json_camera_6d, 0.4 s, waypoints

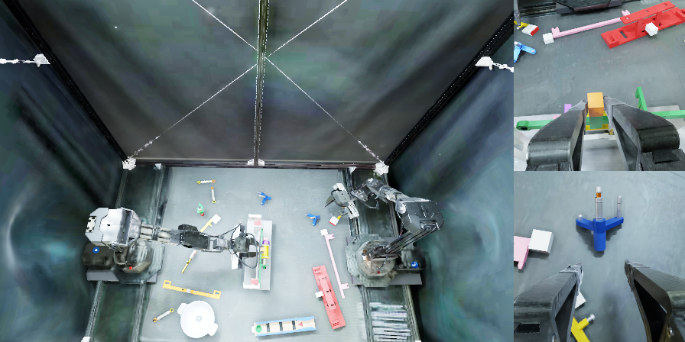R 302 169 1260, -68 52 51, -37 -85 37, 38. L 15 290 1097, 90 21 39, -5 93 -37, 14. Camera 1244, 2 -45 -89
{"right": {"position": [0.302, 0.169, 1.260], "rotation": [-0.630, -0.064, -0.774, -0.366, -0.854, 0.369], "gripper": 0.038}, "left": {"position": [0.015, 0.290, 1.097], "rotation": [0.442, -0.309, -0.842, -0.053, 0.928, -0.368], "gripper": 0.014}}

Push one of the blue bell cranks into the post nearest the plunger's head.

{"right": {"position": [0.302, 0.169, 1.260], "rotation": [-0.628, -0.065, -0.776, -0.366, -0.855, 0.367], "gripper": 0.038}, "left": {"position": [0.011, 0.296, 1.111], "rotation": [0.435, -0.310, -0.846, -0.053, 0.929, -0.368], "gripper": 0.000}}
